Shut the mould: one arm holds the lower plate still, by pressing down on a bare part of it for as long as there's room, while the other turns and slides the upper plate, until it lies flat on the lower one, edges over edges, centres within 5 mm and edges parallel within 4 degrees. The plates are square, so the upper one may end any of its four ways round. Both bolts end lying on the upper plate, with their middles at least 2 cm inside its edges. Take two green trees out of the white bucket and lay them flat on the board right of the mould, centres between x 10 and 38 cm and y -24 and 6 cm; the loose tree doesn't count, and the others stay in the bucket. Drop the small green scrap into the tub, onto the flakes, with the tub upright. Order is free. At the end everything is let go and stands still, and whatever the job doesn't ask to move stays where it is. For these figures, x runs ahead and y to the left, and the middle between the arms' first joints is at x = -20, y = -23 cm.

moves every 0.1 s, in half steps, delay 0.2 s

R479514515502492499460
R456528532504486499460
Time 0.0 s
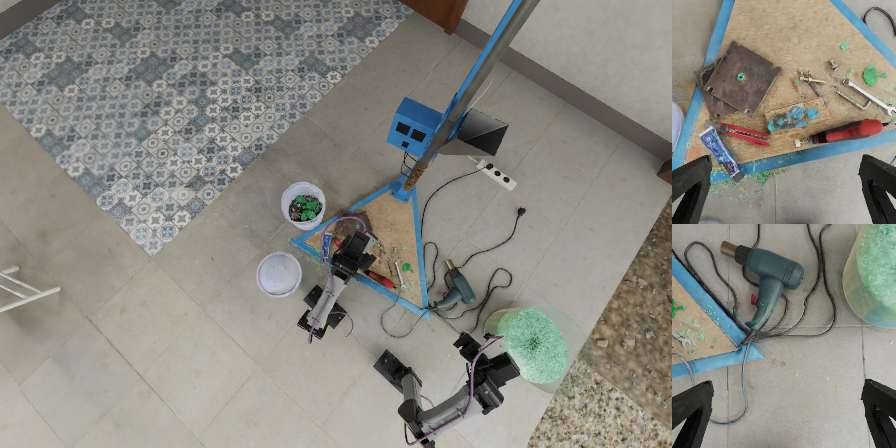C574 R631760213533587537574500433090 L529758301535588532573495432090

R455528533504484499460
R451522538508484497460
R454518543510486493460
R443528551511482495478
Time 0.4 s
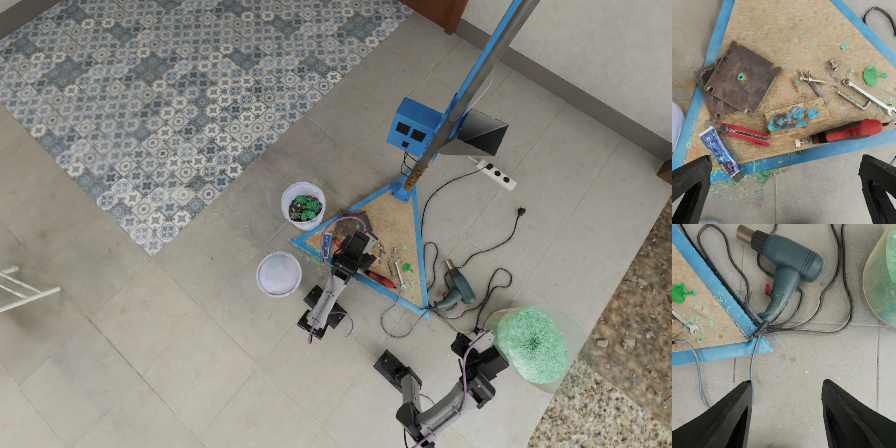C574 R625766217529588539580501440032 L529758301535588532573495432090

R459520539511488495500
R464518539511490495500
R458518545513488493500
R444526553511482495500
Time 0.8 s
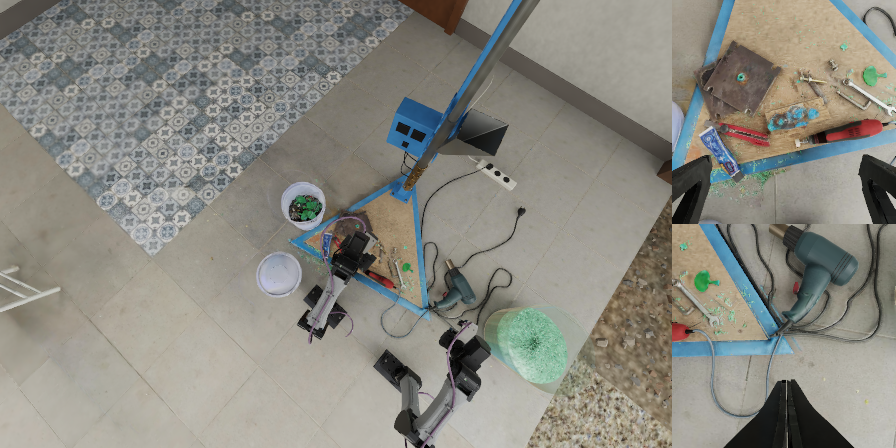C574 R616771223524587544586502449000 L529758301535588532573495432090

R460518541512488496500
R463516541512490496500
R458518545514490495500
R444526553514484495500
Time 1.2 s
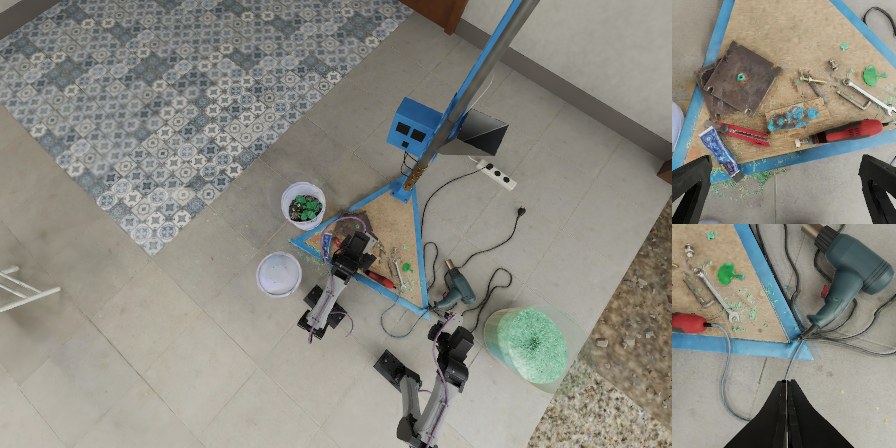C574 R607777229519586548591502459000 L529758301535588532573495432090

R459518542512488496500
R463516544514490495500
R459516549515488497500
R444526555515482497500
